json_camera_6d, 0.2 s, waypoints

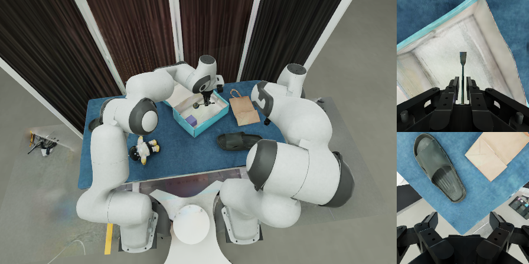R 355 -73 1047, 1 47 88, 55 -74 39, 85. L 46 -173 1241, 1 47 88, 18 87 -46, 13. Camera 1133, -1 -47 -88
{"right": {"position": [0.355, -0.073, 1.047], "rotation": [-0.836, -0.481, 0.263, 0.548, -0.741, 0.388], "gripper": 0.085}, "left": {"position": [0.046, -0.173, 1.241], "rotation": [0.984, -0.165, 0.072, 0.179, 0.868, -0.463], "gripper": 0.013}}

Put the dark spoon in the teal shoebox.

{"right": {"position": [0.355, -0.073, 1.047], "rotation": [-0.837, -0.480, 0.263, 0.548, -0.741, 0.388], "gripper": 0.085}, "left": {"position": [0.046, -0.159, 1.269], "rotation": [0.984, -0.162, 0.072, 0.176, 0.870, -0.460], "gripper": 0.000}}
